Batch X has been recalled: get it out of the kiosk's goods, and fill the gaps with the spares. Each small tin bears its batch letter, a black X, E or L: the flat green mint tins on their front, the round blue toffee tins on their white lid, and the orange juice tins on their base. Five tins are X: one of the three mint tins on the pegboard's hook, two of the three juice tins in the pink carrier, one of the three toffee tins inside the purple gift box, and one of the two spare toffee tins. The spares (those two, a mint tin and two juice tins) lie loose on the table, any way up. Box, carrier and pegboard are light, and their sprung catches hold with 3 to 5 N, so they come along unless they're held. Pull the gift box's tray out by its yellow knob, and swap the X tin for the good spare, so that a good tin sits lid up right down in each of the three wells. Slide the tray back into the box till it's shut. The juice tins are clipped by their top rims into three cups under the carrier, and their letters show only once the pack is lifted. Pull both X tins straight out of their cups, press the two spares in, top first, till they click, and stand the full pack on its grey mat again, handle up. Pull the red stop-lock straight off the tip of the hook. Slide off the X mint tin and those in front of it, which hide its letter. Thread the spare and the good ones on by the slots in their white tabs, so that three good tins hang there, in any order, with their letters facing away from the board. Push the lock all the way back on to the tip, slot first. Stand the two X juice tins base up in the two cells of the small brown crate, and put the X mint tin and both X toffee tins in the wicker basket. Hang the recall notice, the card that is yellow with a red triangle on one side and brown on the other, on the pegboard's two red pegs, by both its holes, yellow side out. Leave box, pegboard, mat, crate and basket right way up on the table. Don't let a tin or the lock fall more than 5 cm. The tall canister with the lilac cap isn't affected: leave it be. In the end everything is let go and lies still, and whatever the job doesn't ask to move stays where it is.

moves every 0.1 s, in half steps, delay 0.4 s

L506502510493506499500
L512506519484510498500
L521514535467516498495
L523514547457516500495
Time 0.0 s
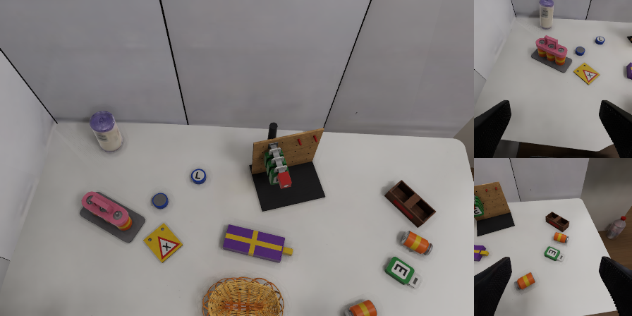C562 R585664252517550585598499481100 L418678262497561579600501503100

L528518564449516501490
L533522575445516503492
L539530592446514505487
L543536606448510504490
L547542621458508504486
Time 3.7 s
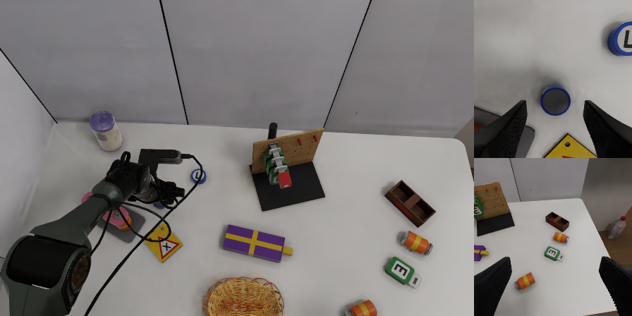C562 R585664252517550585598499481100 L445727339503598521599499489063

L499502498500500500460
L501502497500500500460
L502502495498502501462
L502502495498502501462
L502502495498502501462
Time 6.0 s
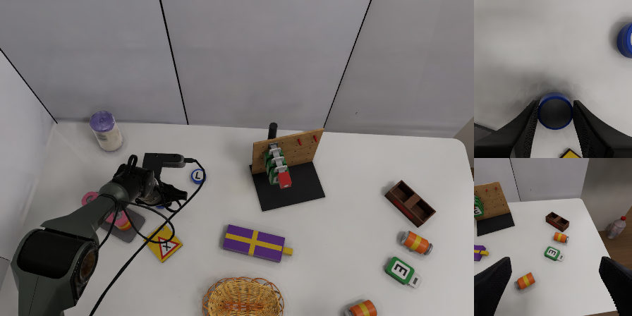C562 R585664252517550585598499481100 L445732340503598521599500488039

L541436464505522496490
L559446433505528496490
L570452411507530497490
L580456399507530497490
L585458396509530494490
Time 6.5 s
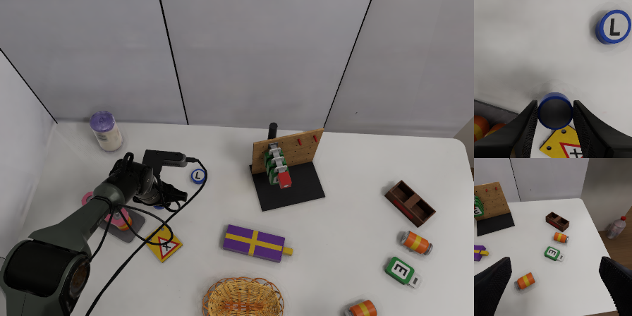C562 R585664252517550585598499481100 L447722335503598519598501481039

L588462397509528494490
L588466397509526494490
L587472396509524494490
L586474394506524493490
L588478393508526493490
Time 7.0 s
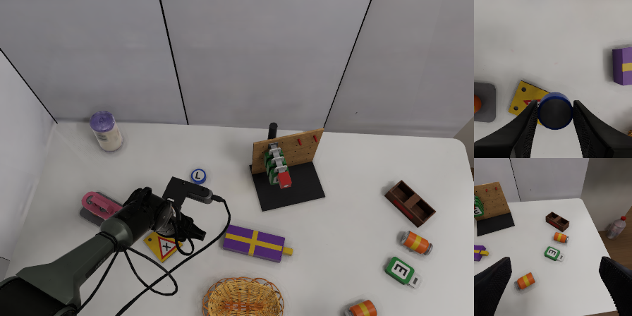C562 R585664252517550585598499481100 L460716315507598516592500461039

L592482396507528491490
L583496406505526491490
L575506418503526492490
L556520447504522494490
L542532470504520494490
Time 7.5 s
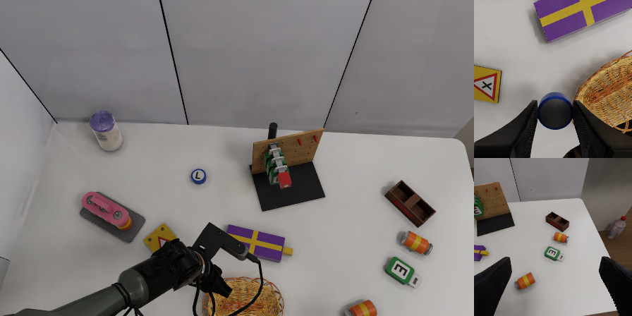C562 R585664252517550585598499481100 L478712287510598514579501439039

L524552497504508494490
L516566513503498492490
L514560518503496492490
L514548518503494492490
L516524517503496492490
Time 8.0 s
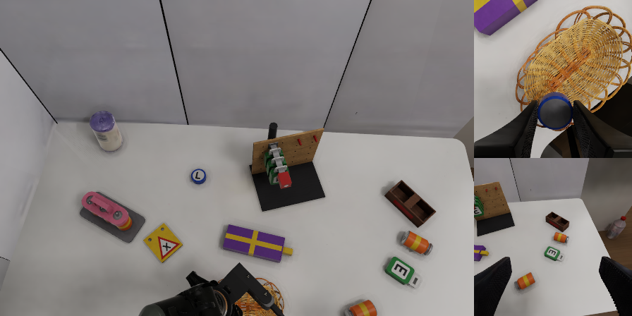C562 R585664252517550585598499481100 L488717272512598513567501426039

L516508517503494492490
L514498518503494492514
L513496516503494492512
L512496514501496493511
L510496515501496493500
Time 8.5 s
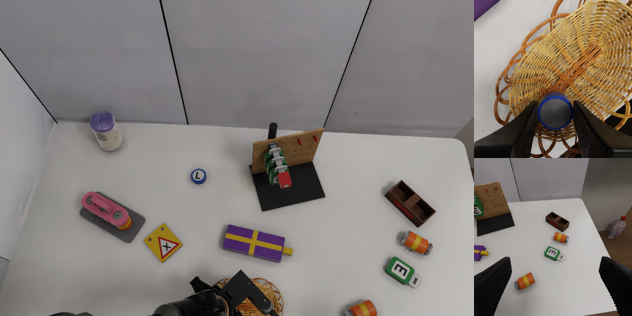C562 R585664252517550585598499481100 L488728271512598513566501425039

L510496513502496495500
L508496510
L506496504
L506496504
L506496504
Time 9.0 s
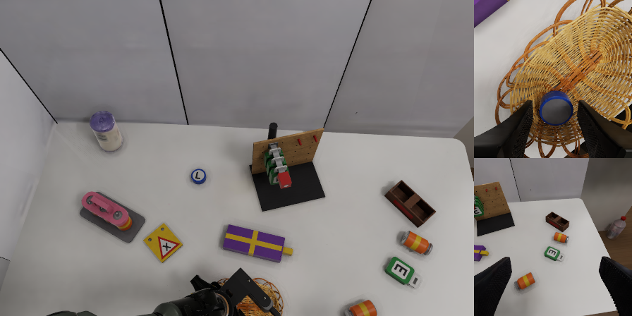C562 R585664252517550585598499481100 L488728272514598513567501426050

L505498502
hold
hold
hold
hold
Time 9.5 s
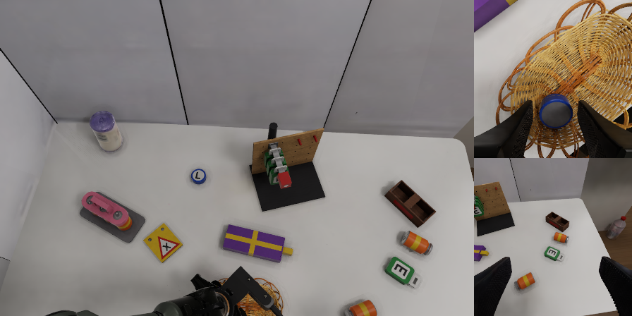C562 R585664252517550585598499481100 L489728273515598514568500426050

R486512512492496507500 L501474497
R474524526487492516500 L504446494499502498500
R456540541473492528500 L501426491
R444550553463492537500 L497418486
R438552560454498540485 L489430489494492500500
R438550560450504542485 L487442494489480500500
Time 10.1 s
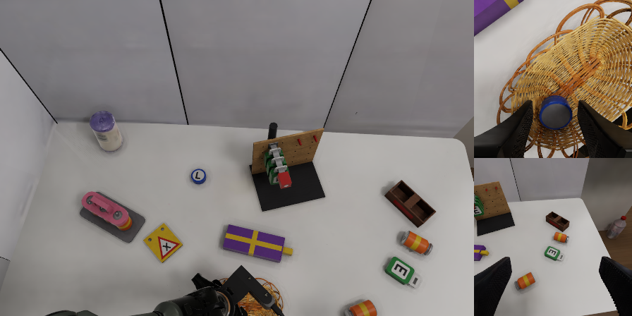C562 R584665252516551585598499482100 L490726274516598515568500427050

R439550562450512542483 L486462503480462499500
R439544562452518541490 L486476512473448498500
R438542566455526542485 L485482521468438496510
R436542567456530541489 L487484527465436495510
R435542568459534543485 L488488533465436495511
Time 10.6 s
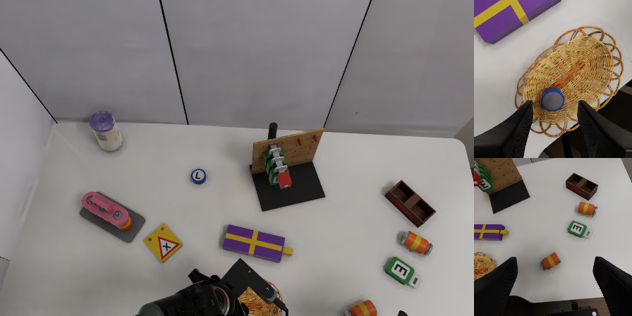C562 R573676261498577564597517482083 L490713274517598514572498431050

R435542568460538540490 L487492538465436495506
R435544568462542539485 L489496541467436494509
R435544569464546538489 L489498543467436494506
R435544569465550536484 L490500545467436494508
R436544567467552535489 L491500547467436494506
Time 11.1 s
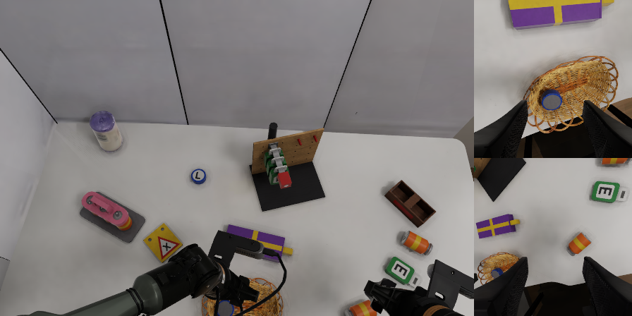C562 R561687273484592536584532457059 L489709281518598503593484468063

R438544566468554532491 L490502545465436493509
R438544566470556532500 L492502544465436493506
R441544563469558530500 L494504543465436493505
R442544560470560527500 L496504543466434490500
R447544556469562525500 L498506542466434490500
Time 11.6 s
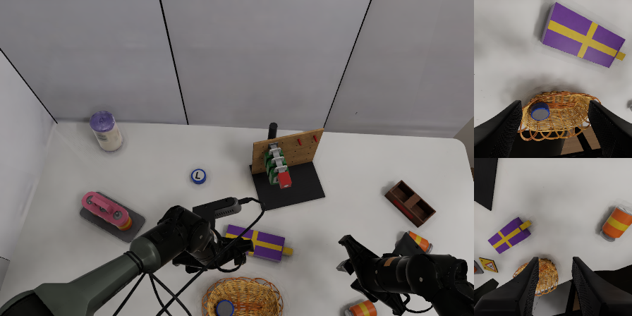C562 R549698285470594516557532424035 L487708294524597495596477516075

R448544553471562525500 L499506541466436490500
R455542548472562522500 L502510538466436490500
R459540543472560522500 L504512535466436490500
R470536532475552519500 L506514530466436490500
R475534523478546515500 L506516526466438490500
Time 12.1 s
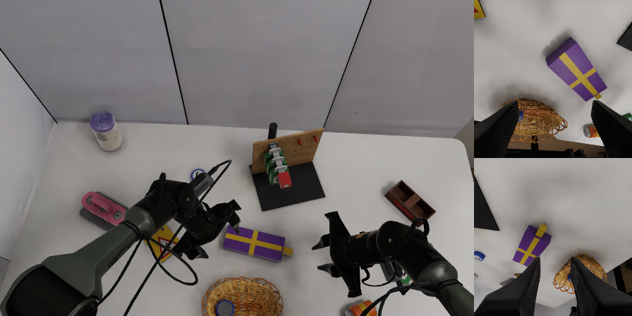C562 R538707296459590510518519403033 L486710305534594489576480561081

R481534516486528508500 L510520515470446490500
R483538511493516505500 L512524508477452490500
R489528509498506501500 L517528500484470493500
R493516505 L520536492491486495500
R498508501 L514528488495496498500
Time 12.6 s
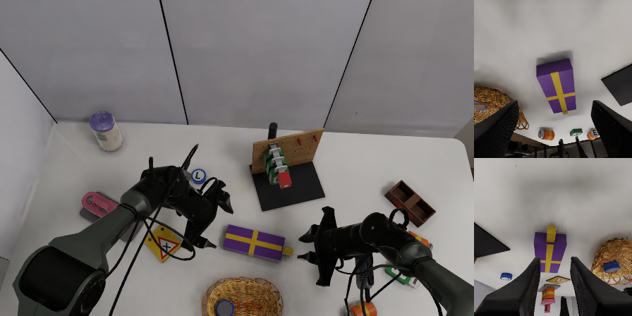C562 R531716301452587511481502402033 L486714313543589487541493591081

R499506498 L511516485
R499506498 L508506484
R499506498 L507502484
R499504498 L507502484
L506502487
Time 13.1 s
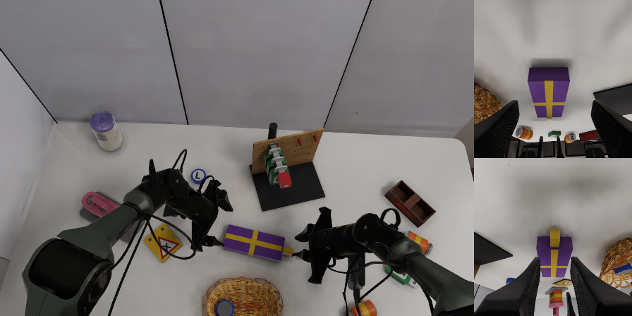C562 R529719303452587512476501403033 L488719315548587489524499597081

L503500492
L500500496
hold
hold
hold
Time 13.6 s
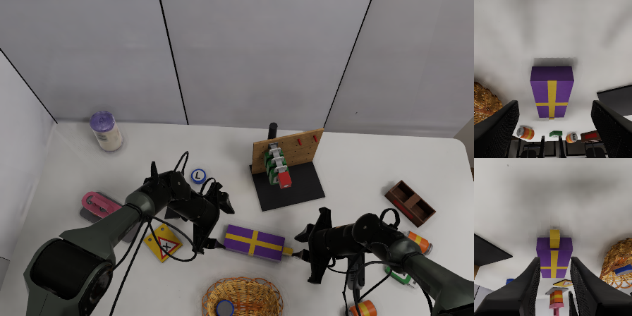C562 R529719303452587512476500403033 L489720314548587488525499597081

hold
R494518502 L506516500
R489534505 L513536495
R483550505 L519554492
R481556508 L520566492496500502500
R483550507503502501500 L519560494
R485542506 L518550497
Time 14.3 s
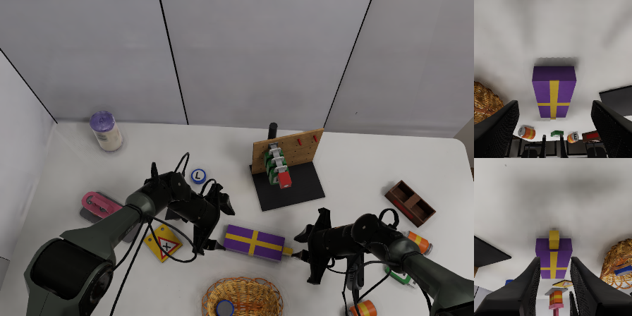C562 R529721303452587511476500403033 L489721313549587488525500597081

R491524506 L513528501
R497510503 L508512503
R499502503500500500467 L504502505502500499460
R500500500500500500467 L502502506502500499460
R500498500500500500481 L502502506502500499460
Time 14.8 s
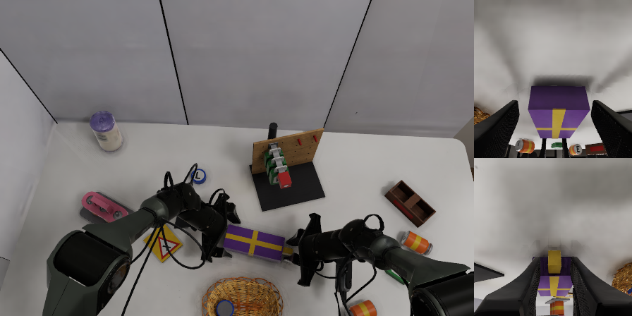C562 R525731304452587512476500403033 L492732311548587486525501597081

R500498500500500500486 L502502504500500500460
R500498500500500500486 L502502504500500500460
R500500500500500500486 L502502504500500500460
hold
hold
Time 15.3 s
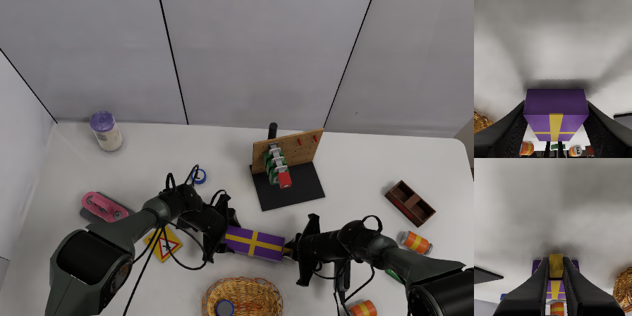C562 R525732304452587513476500403014 L493733312548587487525501597058

hold
hold
R513494499501500502490
R525488498502502504490
R536490494
R543492489
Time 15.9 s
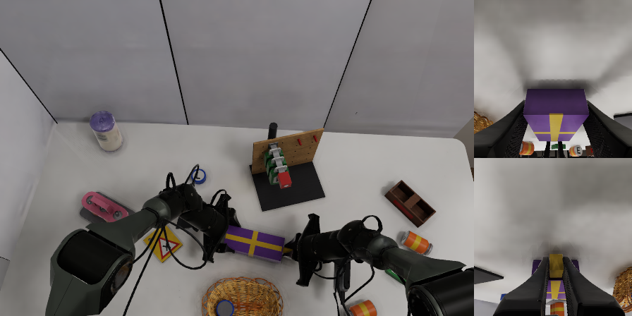C562 R525732304452587513475500403014 L493733312548587487525501597058

R564494483501498502490 L495500498
R579494477 L495500498
R587494475 L495500498
R587494475 L495500498
R568498481500498500490 L497500497
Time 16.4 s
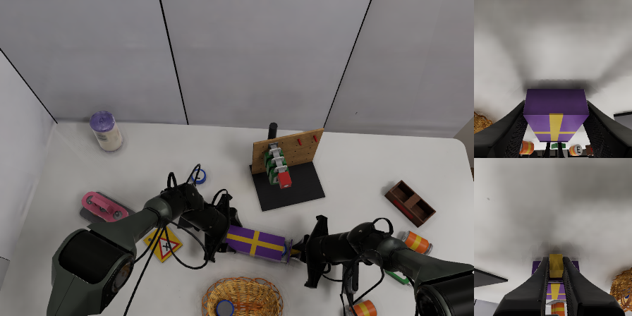C562 R531732303452587513475500403014 L494733312548587486525501597058

R552502483 L497500497
R529500491
R514498492
R509498494
R507498495
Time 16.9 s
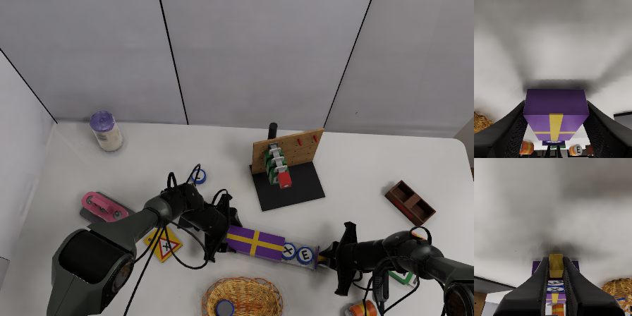C562 R546732299451586513475500403014 L494733312548587487525501597058

R507498495
R507498495
R505498496
hold
hold
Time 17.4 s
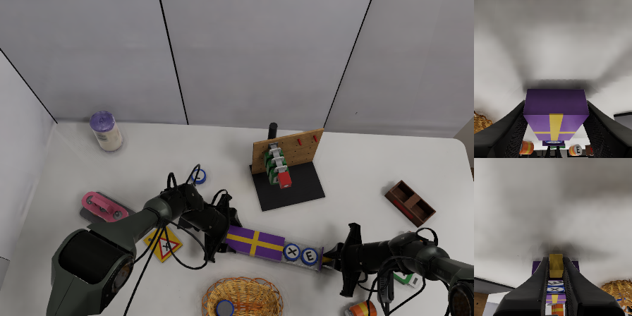C562 R548732298451586513475500403014 L494733312548587487525501597058

hold
hold
hold
R498498501500500500520
R498498501500500500520
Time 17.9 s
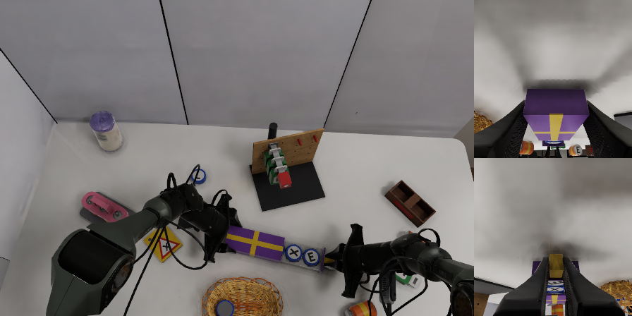C562 R549732298451586513475500403014 L494733312548587487525501597058

R498500501500500500516
hold
hold
hold
hold
R505480502
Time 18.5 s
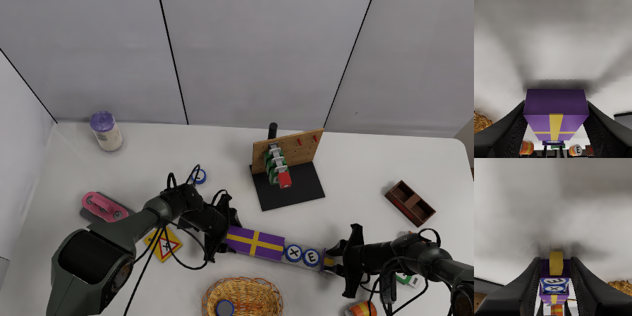C562 R549732298451587512475500403032 L494733312548587487525501597058

R512462504500504500500
R518444501
R523436504
R512430504501498497500
R500428504
R468428511500496496518
R441432520500498494518
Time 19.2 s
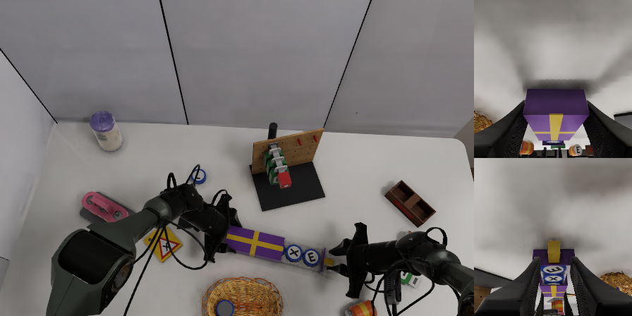C562 R550726297451586512474499403033 L494733312548587487525501597058

R416452528499498492514
R405472532498500490506
R419504529499502492500
R438532527500504494500
R464544523502502495500
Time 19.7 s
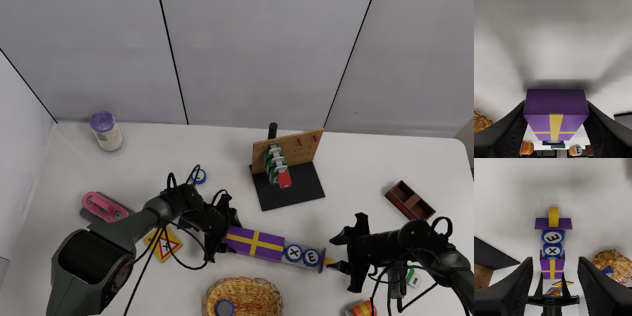C562 R546713298453588511477500403051 L494733312548587487525501597058

R479544523505502496500
R489526522506502498500
R492512518
R494504513
R494502513
